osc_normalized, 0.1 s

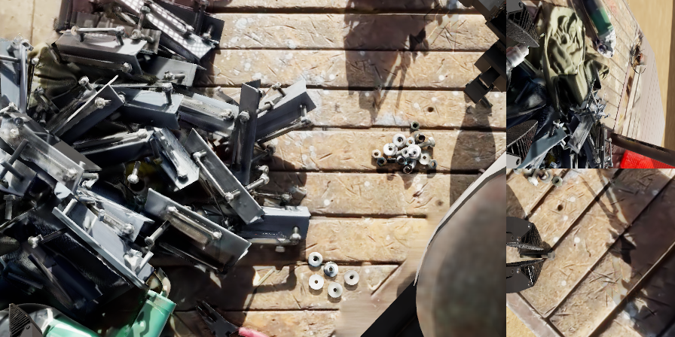R 144 -268 21, 0 0 -100, -6 -100 0, 13. L 375 445 199, 74 -32 -59, -39 -92 2, 92. Camera 152 207 1018, 14 -14 -98, -70 -71 0

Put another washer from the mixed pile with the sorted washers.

[0.017, 0.045, 0.045, -0.012, 0.003, -0.046, 0.46, 0.000, 0.000, 0.000, 0.000, 0.000, 0.000, -1.00]
